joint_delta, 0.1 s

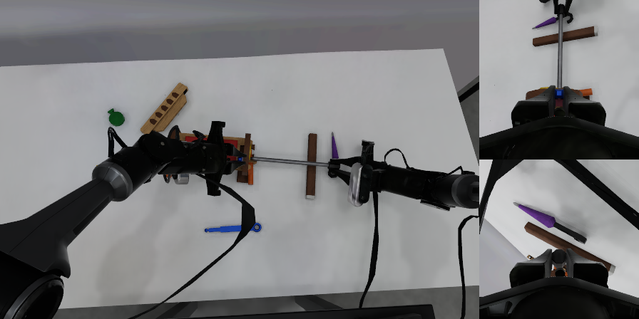R joints -19 134 -52 -83 -48 -20, 392 -221 47, 43 66 -62, -86 10 -49, 18. L joints -25 119 -72 -60 33 -54, 386 16 144, 21 -64 -74, -93 9 -35, 9. Camera 177 18 774, 31 -1 -95, -3 -100 0

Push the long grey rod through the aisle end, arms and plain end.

R519499505526506493485 L500500500500500500491
